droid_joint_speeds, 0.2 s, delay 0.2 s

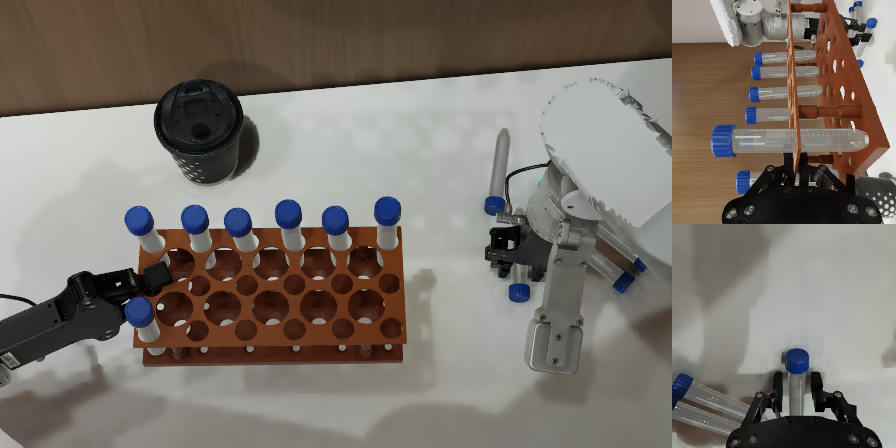R joints 89 16 -120 -38 -6 -55 52, 579 -189 22, 5 6 -100, 19 98 7, 26. L joints -69 57 92 -74 30 -49 31, 527 150 199, 35 -94 0, 0 1 -100, 4. Camera 208 35 970, 42 -4 -91, -10 -100 0

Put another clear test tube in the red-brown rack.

[0.00, -0.02, 0.00, 0.04, 0.01, -0.02, 0.01, 1.00, 0.00, 0.00, 0.00, 0.00, 0.00, 0.00, 0.00, 1.00]
